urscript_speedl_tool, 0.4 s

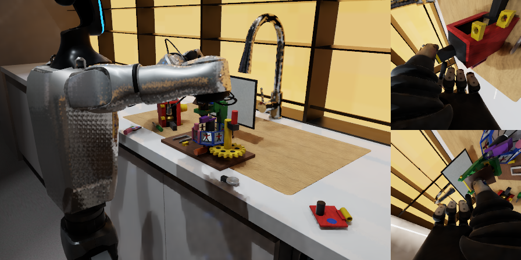R 12 167 861, 53 73 44, 5 49 -87, 23, tips -6 -77 141, -4 -115 142, 3 -82 91, 19 -84 92, 32 -91 85. L -101 249 1152, 92 26 31, -32 1 95, 35, tips -4 78 139, -3 127 141, 6 89 85, 19 95 84, 32 100 78. Camera 378, 0 33 94, 100 0 0

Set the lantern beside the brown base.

speedl(in_tool([0.000, 0.000, 0.000, 0.00, 0.00, 0.00]), a=5) # right
rq_move(167) # right
set_thumb([0.000, 0.000, 0.000]) # right
set_index([0.000, 0.000, 0.000]) # right
set_middle([0.000, 0.000, 0.000]) # right
set_ring([0.000, 0.000, 0.000]) # right
set_little([0.000, 0.000, 0.000]) # right
speedl(in_tool([-0.001, 0.000, 0.003, 0.00, 0.00, 0.00]), a=5) # left
rq_move(255) # left
set_thumb([0.005, 0.016, -0.005]) # left
set_index([0.004, -0.016, -0.004]) # left
set_middle([0.000, 0.000, 0.000]) # left
set_ring([0.000, 0.000, 0.000]) # left
set_little([0.000, 0.000, 0.000]) # left
